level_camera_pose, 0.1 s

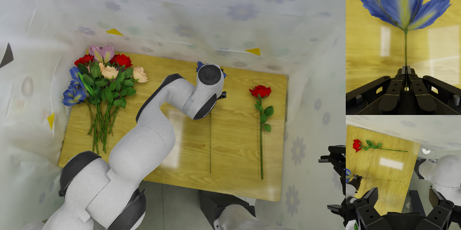R 319 516 -36, 0 100 0, 8 0 -100, 85. L 163 1011 284, 16 99 5, 99 -16 -6, 1. Camera 1112, 0 98 20, 100 0 0
R580629241500600500508500400085 L541753321516599505599484494001

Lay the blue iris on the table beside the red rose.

L554757314514599505599486495000
